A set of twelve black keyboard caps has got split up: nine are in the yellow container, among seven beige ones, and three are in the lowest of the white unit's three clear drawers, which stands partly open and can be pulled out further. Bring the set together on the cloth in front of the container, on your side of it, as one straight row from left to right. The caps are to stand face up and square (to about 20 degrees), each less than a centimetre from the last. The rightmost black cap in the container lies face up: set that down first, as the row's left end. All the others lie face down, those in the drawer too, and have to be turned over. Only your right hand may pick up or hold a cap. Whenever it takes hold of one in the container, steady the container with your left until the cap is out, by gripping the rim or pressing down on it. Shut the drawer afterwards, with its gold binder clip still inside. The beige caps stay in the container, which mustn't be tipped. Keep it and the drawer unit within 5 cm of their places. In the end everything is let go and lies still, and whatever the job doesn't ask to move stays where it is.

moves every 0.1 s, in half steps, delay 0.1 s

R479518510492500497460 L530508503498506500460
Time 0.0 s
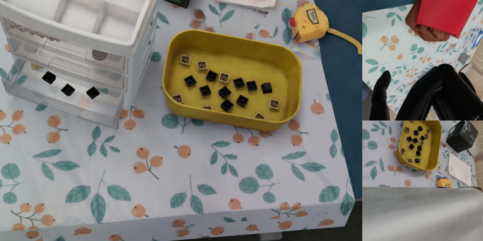C564 R598665349451575545496446584105e622600269 L393670330532581549493450586104e383600249

R458536518485498494460 L558514504494510497460
R446536520484496496460 L568516505492512495460
R448538521485496494473 L564516505494512497474
R445542522483498494484 L570518505494512497487
R448536519482498496500 L568516503494512497500
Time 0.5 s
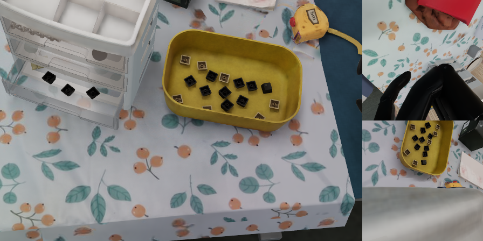C564 R589674353456583535492458590036e620601274 L406673331536583543500454589035e384602252

R446534518482496498500 L566516505492512497500
R445538522482496496500 L568518505492512497500
R446536520484496496500 L564516505494510497500
R446536520484496496500 L564516503494510497500
R446540520483498494500 L568518505492512495500
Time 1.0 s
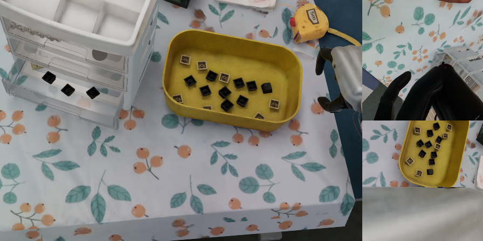C564 R578684358460589521489473596036e616603284 L422677332540584535508458591035e385605256

R446536520485496494500 L566516505492512495500
R452528515488496497500 L564516505492510497500
R464524514490498497500 L570518505492512497500
R470520513492498497500 L566516505494512497500
R483508508 L564514505494510497500
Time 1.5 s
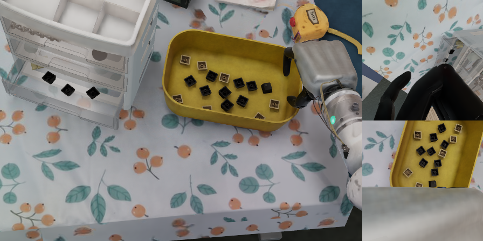C564 R567692362464593509486485598035e610606293 L438681333545586525517464592035e387609262

R494502503 L568516505494510497500
L566514505494512495500
L566516505492512495500
L568516505492512497500
L564514505494510497500
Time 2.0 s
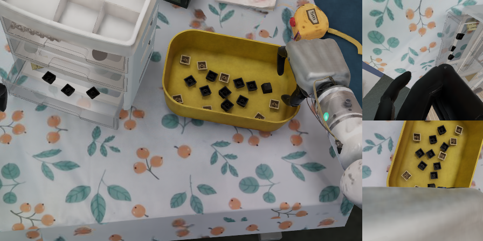C564 R566693362465593508485486598035e609606295 L452685334548586518524468592035e390613268

L560512504494510497500
L556512504494510497500
L548512505496508498500
L538510504496506498500
L528506501
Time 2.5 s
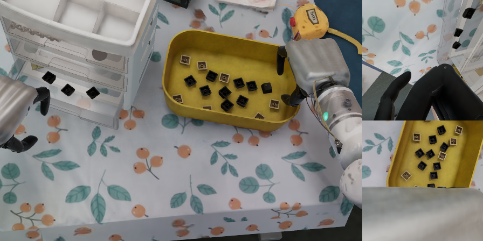C564 R566693363465593508485486598035e609606295 L467689335551585509532472590035e395618275

L522504502498504500500
L520504502
L518504502498504500500
L518504500
L516504502
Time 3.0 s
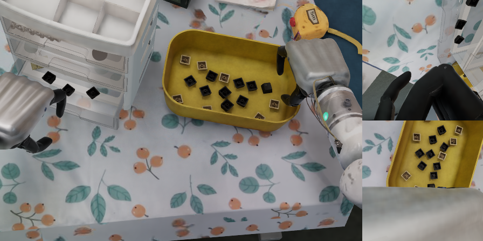C564 R566693363465593508485486598035e609606295 L472690336552585506534473590035e397619277

L518504502498502500500
L514502503
L508500503
hold
hold
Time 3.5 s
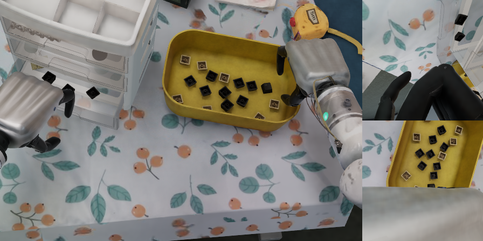C564 R566693363465593508485486598035e609606295 L475690336552586504535474590035e399621279

hold
L529500489505508507500
L556500480513514513500
L559498478509514509500
L557498478509512509500
L561500478512514515500
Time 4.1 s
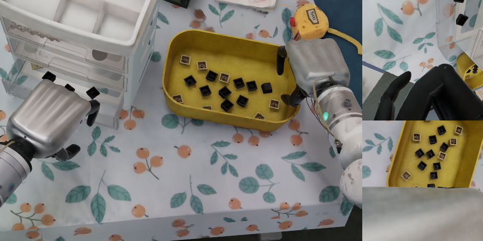C564 R566693363465593508485486598035e609606295 L483691333546589506544472585035e402624281

L561500476511514511500
L560498480511512511500
L564500485514514516500
L564500485511514511500
L558504504511512513500
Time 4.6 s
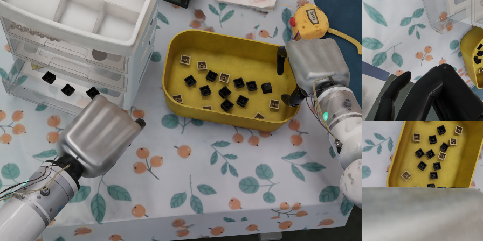C564 R566693363465593508485486598035e609606295 L500691328533594512560469574035e414632286

L560506524512514515500
L554504522511514511500
L538506536513514513500
L528510555514514516500
L520506554513512513500
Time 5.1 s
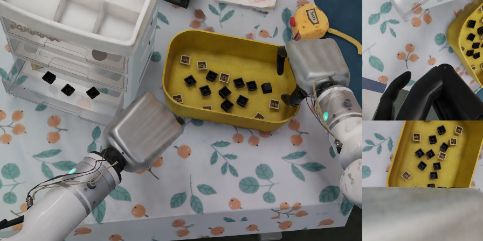C564 R566693363465593508485486598035e609606295 L512693335523595520572470563035e424633292

L514506556510514515500
L509508563512516515500
L506506563512512515500
L505504549513512513500
L508504537511512511500
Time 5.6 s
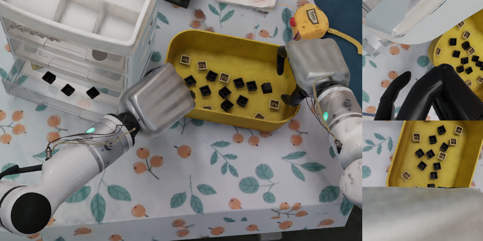C564 R566693363465593508485486598035e609606295 L515695350513595527582474551035e430627299

L502504534511510511500e518480518
L503504524507510509500e518482516
L502502522507508509500
L501500514505504507500
L501500510504506504500
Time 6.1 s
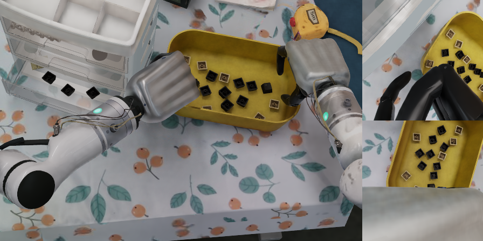C564 R566693363465593508485486598035e609606295 L515696357508594533587477544035e434623302

L501502512505508507500
L498502516509508509500
L503502512507508509500
L503502510505506507500
L502500504504504504500
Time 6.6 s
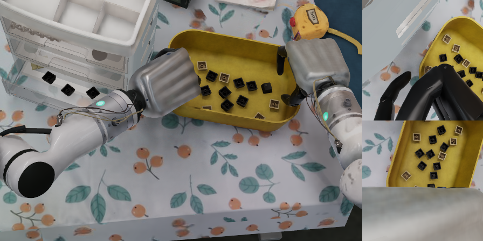C564 R566693363465593508485486598035e609606295 L516696360505593537591480538035e435622304

hold
hold
hold
hold
L500512500
L500520500
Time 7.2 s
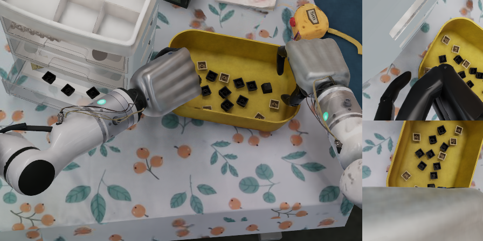C564 R566693363465593508485486598035e609606295 L516696361504592538591481536035e436622304

L500522498
L500518498
L498512500
L498510498
L500514498
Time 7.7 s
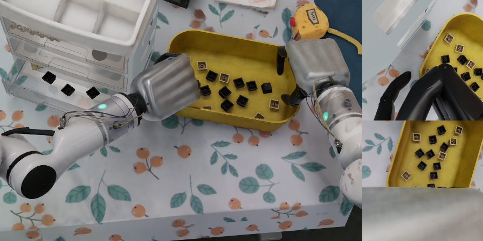C564 R566693363465593508485486598035e609606295 L516700361504592539591481536035e438625303

L500512500
L500508500
L498506500
L498506498500500500495
L498502500500500500495
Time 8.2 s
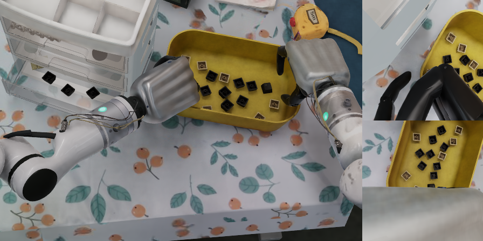C564 R566693363465593508485486598035e609606295 L516702361504592539592481536034e439626302

L500500500500500498493
L500500500500498498493
L498500500500498500493
L500502500498500500493
L500500502500500500495
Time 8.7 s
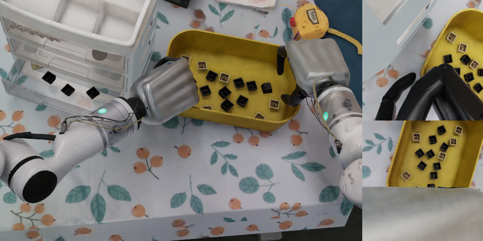C564 R566693363465593508485486598035e609606295 L516703361504592539591481536019e439627302

L498498502502500500495
L500500498500500500495
hold
hold
hold
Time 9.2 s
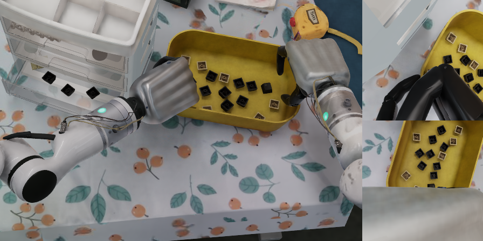C564 R566693363465593508485486598035e609606295 L516702361504592539591481536003e439627302

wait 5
R497512510495498489495
R496524518492496479495
R487542525494494479495
R492554523494496481500
R494552517494498483500
R494534515497498490500
